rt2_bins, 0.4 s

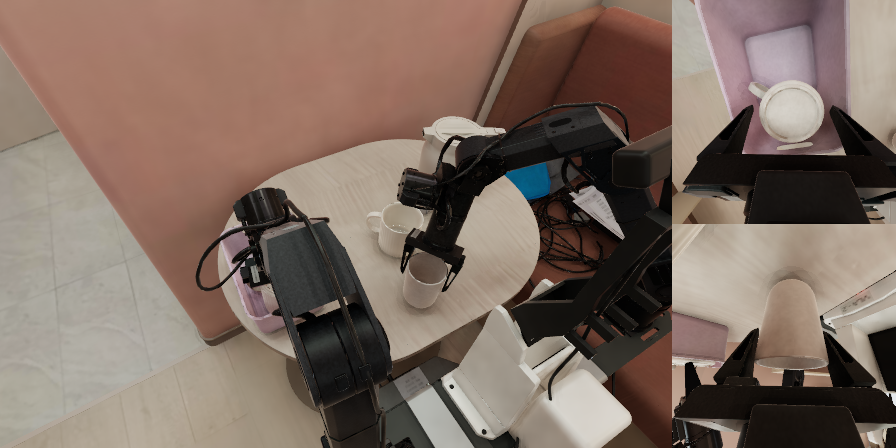R 217 51 87, -23 36 -91, -85 -53 0, 75. L 342 295 109, 45 -8 -89, -18 -98 -1, 100. Camera -39 373 682, 58 -29 -76, -46 -89 -1

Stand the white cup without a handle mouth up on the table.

0 127 128 119 128 128 128 154 127 128 108 129 127 127 11
